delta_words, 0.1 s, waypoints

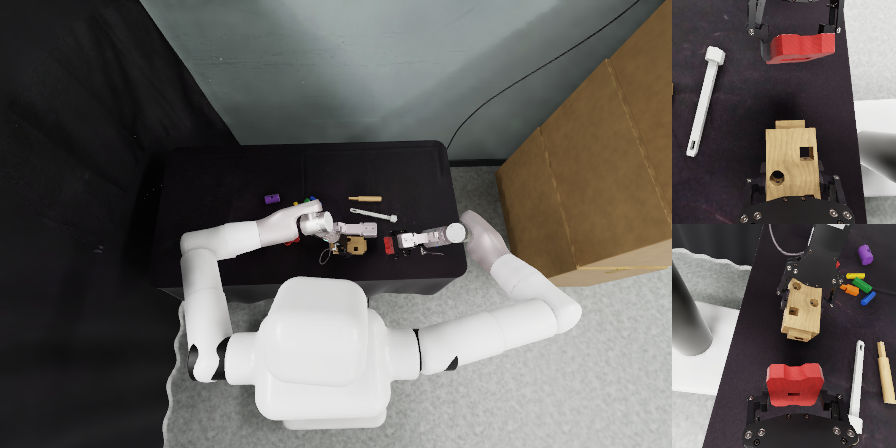R 206 1098 325, -71 70 5, -15 -22 96, 60. L 54 1120 332, 42 91 1, 1 0 -100, 58. Camera 1189, 1 94 35, 100 -1 0

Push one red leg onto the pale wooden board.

R left 12 down 9 away 4 tipnear 7 cw 1 tipleft 7 close 40 L near 1 tipaway 0 close 41
